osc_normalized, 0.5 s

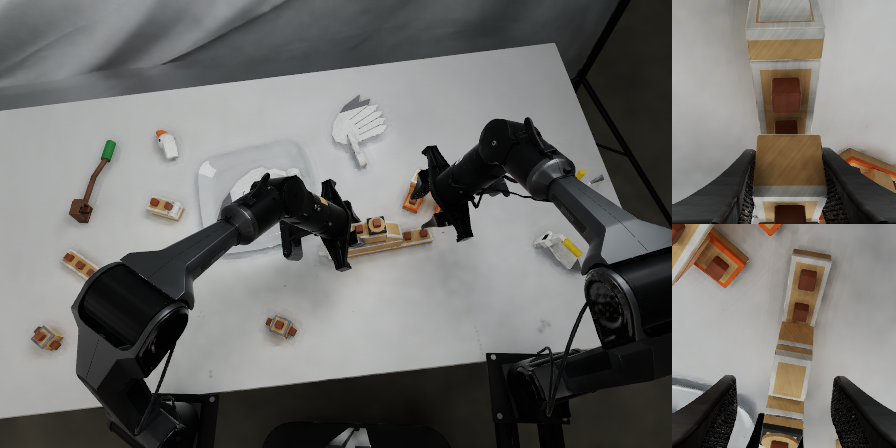R 298 -165 127, 4 40 -92, -98 -17 -12, 51. L 288 -42 82, 4 -50 -87, 100 4 2, 31. Camera -20 -13 840, 40 1 -92, -11 -99 -6

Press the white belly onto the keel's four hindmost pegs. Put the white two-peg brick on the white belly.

[0.000, 0.000, 0.000, 0.000, 0.000, 0.000, -0.04, -0.004, -0.021, -0.005, 0.000, 0.000, 0.000, 1.00]
